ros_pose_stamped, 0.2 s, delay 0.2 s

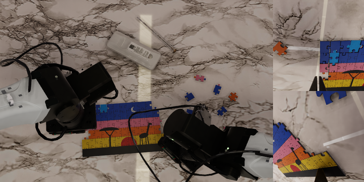R 154 -83 17, 20 44 -87, -54 -70 -47, 0. L 193 119 36, 2 -3 -100, 10 -99 3, 3. Camera -2 -4 859, 32 -1 -95, 2 -100 2
right_pose: {position: {x: 0.1540, y: -0.0826, z: 0.0165}, orientation: {x: -0.920, y: 0.300, z: -0.027, w: 0.249}}
right_gripper: {position: 0.0000}
left_pose: {position: {x: 0.1925, y: 0.1187, z: 0.0358}, orientation: {x: 0.999, y: 0.049, z: 0.008, w: 0.014}}
left_gripper: {position: 0.0031}

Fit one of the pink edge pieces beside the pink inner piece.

right_pose: {position: {x: 0.1561, y: -0.0920, z: 0.0106}, orientation: {x: -0.923, y: 0.308, z: -0.032, w: 0.228}}
left_pose: {position: {x: 0.1932, y: 0.1230, z: 0.0231}, orientation: {x: 0.999, y: 0.050, z: -0.001, w: -0.001}}
left_gripper: {position: 0.0038}
